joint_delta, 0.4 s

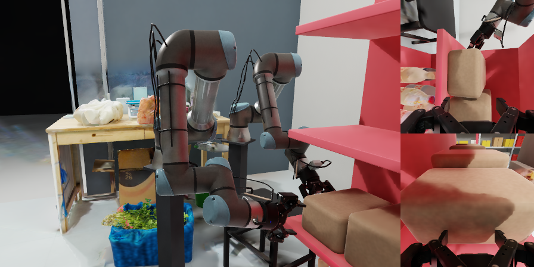R joints 225 -42 99 -20 81 -6, -607 43 60, -67 46 -59, 56 83 0, 87. L joints 226 -45 116 -122 -22 -39, -586 351 137, -48 -83 -29, -16 -24 96, 87. Camera -785 1114 557, 59 -78 -21, -79 -61 0

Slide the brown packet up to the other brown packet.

R499505507489500499501 L494498498513497489501
